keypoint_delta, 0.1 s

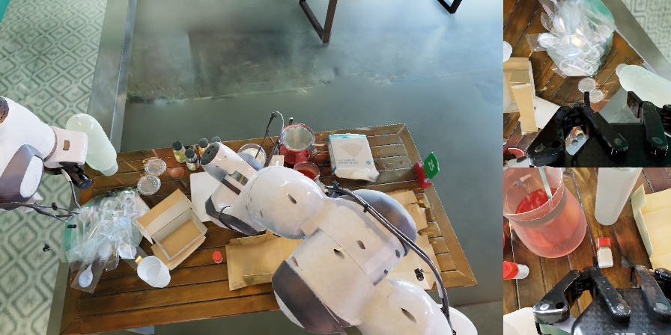R 64 997 430, 53 85 -6, -12 0 -99, 39. L -440 731 408, -8 97 23, -71 -22 67, 58. Camera 1053, -2 87 50, 100 2 0

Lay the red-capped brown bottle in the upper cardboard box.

R510514498501500505500500496 L500500500503501497497499503
